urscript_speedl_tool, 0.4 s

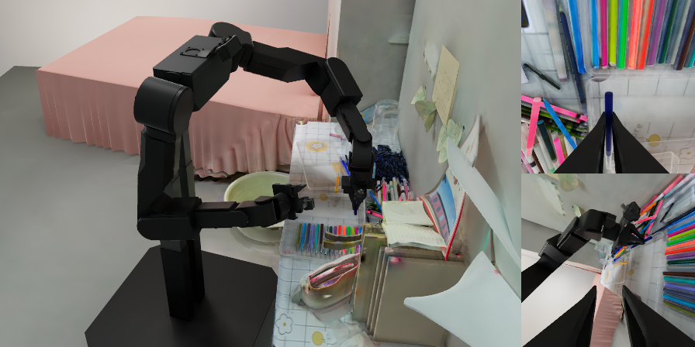R 125 899 1218, 68 14 72, 19 92 -35, 35. L 302 1020 1307, -2 99 -11, -99 0 14, 8. Base. Camera 1067, 0 56 83, 100 0 0

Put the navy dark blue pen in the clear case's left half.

speedl(in_tool([0.000, 0.000, 0.000, 0.00, 0.00, 0.00]), a=5) # right
rq_move(166) # right
speedl(in_tool([-0.003, 0.002, 0.015, 0.00, 0.00, 0.00]), a=5) # left
rq_move(255) # left
set_base([0.000, 0.000, 0.000])
